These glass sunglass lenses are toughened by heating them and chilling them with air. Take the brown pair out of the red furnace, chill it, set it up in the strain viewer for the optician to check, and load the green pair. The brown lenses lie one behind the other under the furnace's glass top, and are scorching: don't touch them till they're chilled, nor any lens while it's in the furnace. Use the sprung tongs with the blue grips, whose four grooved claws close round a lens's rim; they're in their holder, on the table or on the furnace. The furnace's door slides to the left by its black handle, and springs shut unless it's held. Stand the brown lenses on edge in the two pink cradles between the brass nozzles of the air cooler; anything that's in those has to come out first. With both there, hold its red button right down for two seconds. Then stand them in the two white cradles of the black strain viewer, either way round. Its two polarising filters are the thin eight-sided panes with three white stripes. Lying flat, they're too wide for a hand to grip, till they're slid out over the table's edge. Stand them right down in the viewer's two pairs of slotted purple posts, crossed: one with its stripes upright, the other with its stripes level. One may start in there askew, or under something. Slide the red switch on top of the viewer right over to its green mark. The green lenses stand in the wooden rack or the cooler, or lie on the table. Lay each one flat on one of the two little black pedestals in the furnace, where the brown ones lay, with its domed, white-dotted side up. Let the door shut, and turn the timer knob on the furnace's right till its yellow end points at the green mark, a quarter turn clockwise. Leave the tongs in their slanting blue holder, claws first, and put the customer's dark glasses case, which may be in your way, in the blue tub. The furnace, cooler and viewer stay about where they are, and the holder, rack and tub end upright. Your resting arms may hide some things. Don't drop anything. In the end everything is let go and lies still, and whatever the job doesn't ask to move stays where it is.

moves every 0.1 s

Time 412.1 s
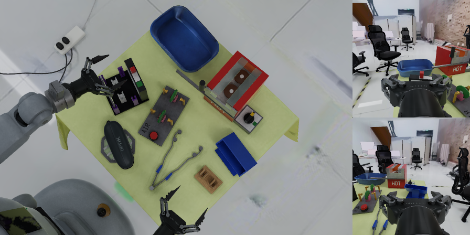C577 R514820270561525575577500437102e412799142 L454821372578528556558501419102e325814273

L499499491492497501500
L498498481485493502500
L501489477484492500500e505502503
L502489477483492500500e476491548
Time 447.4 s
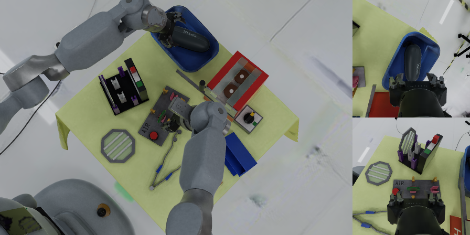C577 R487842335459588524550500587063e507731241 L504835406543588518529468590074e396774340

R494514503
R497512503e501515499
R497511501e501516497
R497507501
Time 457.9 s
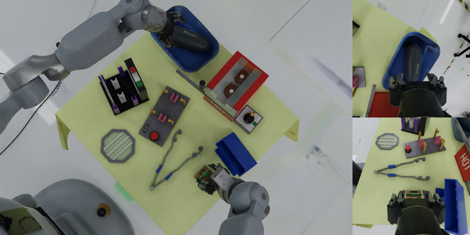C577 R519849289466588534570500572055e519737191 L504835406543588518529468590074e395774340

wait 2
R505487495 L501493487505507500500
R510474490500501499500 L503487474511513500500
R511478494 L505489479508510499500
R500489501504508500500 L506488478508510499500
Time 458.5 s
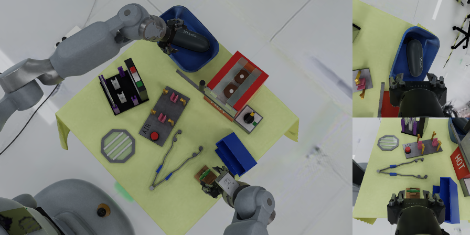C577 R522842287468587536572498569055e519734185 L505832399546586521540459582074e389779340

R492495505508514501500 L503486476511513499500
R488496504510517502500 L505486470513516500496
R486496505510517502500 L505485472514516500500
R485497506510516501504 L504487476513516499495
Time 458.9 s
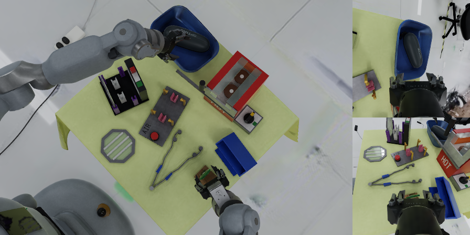C577 R520840290478580555587490549055e516737172 L506826389551582526555445563071e382782341

R485497506510516501500 L503490478513516499500e484509499
R484498504509516502505e489515472 L502491481513515500500e486508499
R484499504509516502500e489515474 L504491480513515499500
R483500504510517502500 L503491485513515499500
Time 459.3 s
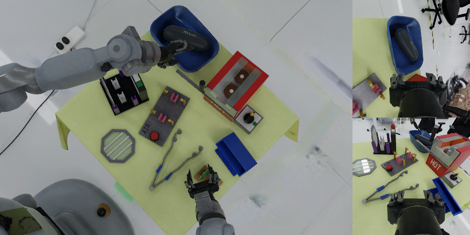C577 R516839293494571570596485524060e512742162 L508823382558576530566435538069e376785341

R481501503510516502500 L501494485513516500500
R479502501510515502500 L501493486513515500495
R479503501510516502500 L501495487513515500495
R477506499510516502500 L502495487513516500494
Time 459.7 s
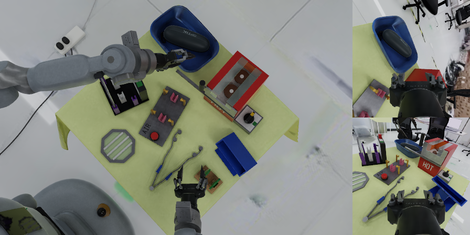C577 R511839294513559580599484496060e510747158 L509820377565570530571430509064e370784343

R474508498510516502500 L500496489513515500500
R471511496510515503505 L500496489513515500500
R469512495510515503506 L500497489512515500500
R470514494509516502505 L501497491512515500500e489499502
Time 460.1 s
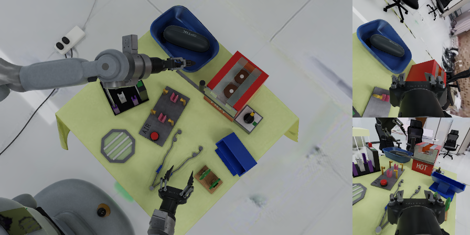C577 R503842292533546582594487469065e508757160 L509818373571564527570431480062e364782346

R468515495509515502500e492544516 L501497491513515500500e490498502
R468515496510515503500e487548518 L500497490513515500495
R471514495510516503500 L499497491513515500495
R472514496510516502500 L501496492513515500495
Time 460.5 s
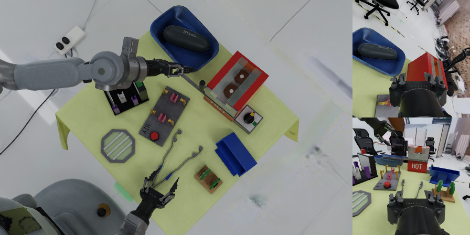C577 R493846289552534578584495446066e504774168 L509817369577559523562437453058e360780347

R473514496510516502500 L501496492513515500500
R482511498505509502500 L501496491513515500500
R492506501e487514495 L500496492512514500500
R503499502e491506489 L500495492512514500500
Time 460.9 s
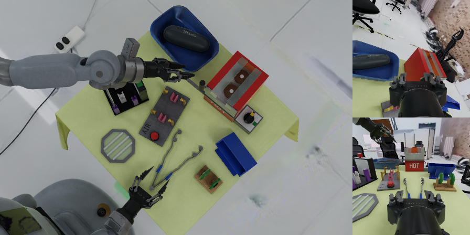C577 R487849289559530574578501437066e497786172 L510815365582555516549448430056e357776350

R502501499 L500495492513515500500
L501496491513515500494
L501497492513515500494
L500497493513515501494
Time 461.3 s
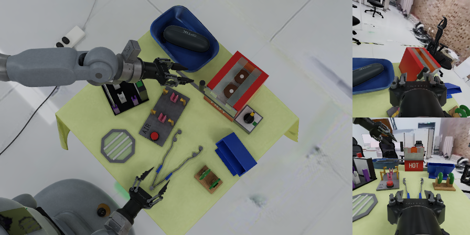C577 R487849289560531574578501437066e496787170 L511813361585553508531464412051e355771352

Re494504493 L499497495513514501500e499477511
Re493505492 L500496494513514500500e500476511
L500497495513514500500
L500499497507508500500
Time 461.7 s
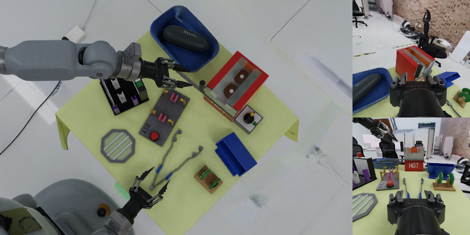C577 R487849289560531574578501437066e494788168 L511811358585552500512480403049e356764356

L499499498506507500500
L499498496509510500500e502483506
Re494503494 L500497498508509500500e503482506
Re494504493 L500497498508509500495
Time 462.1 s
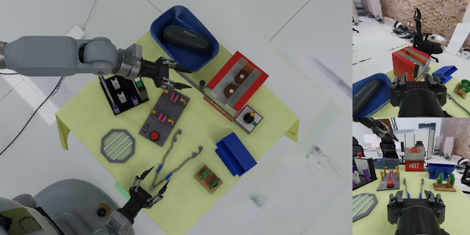C577 R487849289559530574578501437066e494788167 L511811356585552494499491400048e356759358

L500498496510511500495
L500498497508509500500
L500499500503503500500
hold
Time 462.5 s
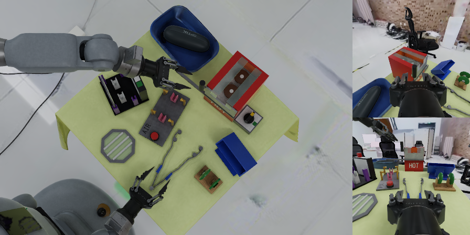C577 R487849289560531574578501437066e493788166 L511810355584553491490499401044e357756358

hold
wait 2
R502507502
R504513504
R504514504
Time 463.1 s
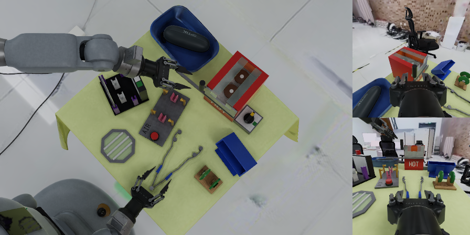C577 R489853289560531574578500437066e493789167 L511810355584553491490499401044e357756358

R502511504
R501507503
R501505503e495505498
R501505503e494505498
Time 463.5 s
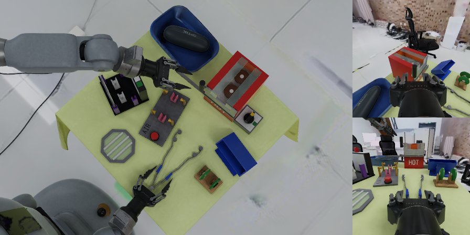C577 R490856290560531574578500437066e491791168 L511810355584553491490499401044e357756358

R501506503
R501506504
R501506504
R500503503501500500486
